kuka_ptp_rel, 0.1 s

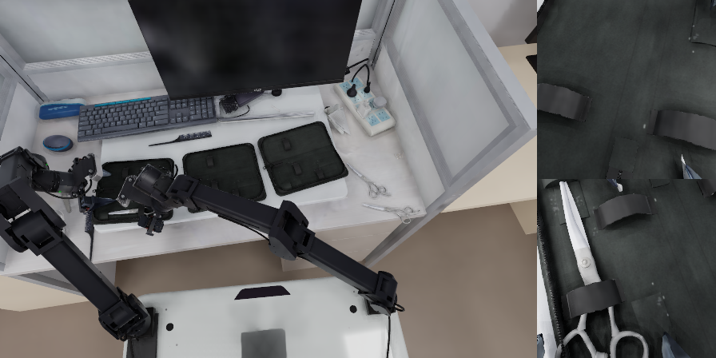R joints 63 152 145 -46 -5 -9, 285 278 81, 18 57 -80, 96 -30 1, 70. L joints 34 125 96 -75 42 115, 367 414 73, 18 -65 -73, -96 -27 0, 88. Camera -82 -22 917, 46 -3 -89, -9 -100 -1

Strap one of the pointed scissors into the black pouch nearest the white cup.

R: PTP_REL {A1 -0.03, A2 -0.45, A3 -0.12, A4 -0.20, A5 0.05, A6 0.15}
L: PTP_REL {A1 -0.05, A2 -0.62, A3 -0.06, A4 -0.05, A5 -0.22, A6 -0.51}
L: GRIP(87.8)
